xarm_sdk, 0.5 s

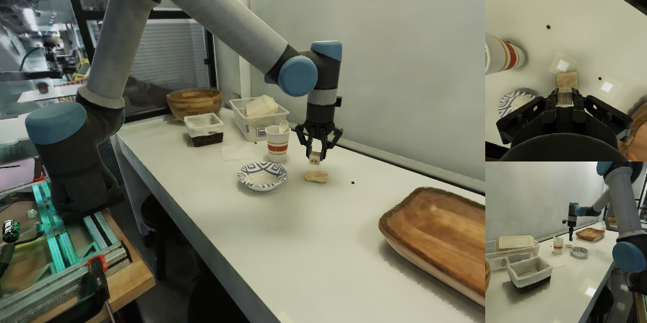R 553 -330 88, -1 0 -100, 36 -93 0, 28. Camera -52 -685 418, 59 67 -46, 73 -68 -5
arm.set_servo_cartesian([552.9, -329.9, 87.7, -179.8, 0.4, 20.9])
arm.set_gripper_position(282)

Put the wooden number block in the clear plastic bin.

arm.set_servo_cartesian([554.9, -330.4, 98.5, -180.3, 0.1, 20.9])
arm.set_gripper_position(1)
